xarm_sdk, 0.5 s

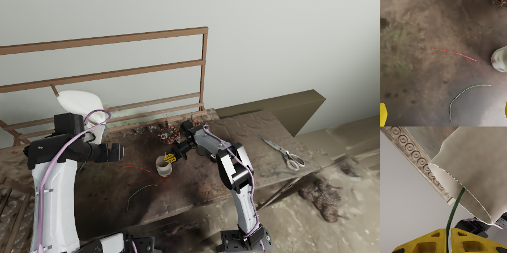R 337 85 137, -33 85 -41, -45 -53 -72, 3. L 281 295 308, 49 1 -87, 0 -100 -1, 94. Camera -44 -8 817, 65 -4 -76, -7 -100 0
right.set_servo_cartesian([336.8, 84.5, 136.6, -119.9, 33.9, 3.3])
right.set_gripper_position(30)
left.set_servo_cartesian([281.4, 294.8, 308.0, -179.5, -29.2, 0.0])
left.set_gripper_position(850)

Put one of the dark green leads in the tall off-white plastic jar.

right.set_servo_cartesian([336.7, 85.1, 138.0, -119.3, 33.6, 3.6])
right.set_gripper_position(206)
left.set_servo_cartesian([281.3, 294.8, 308.0, -179.5, -29.2, 0.0])
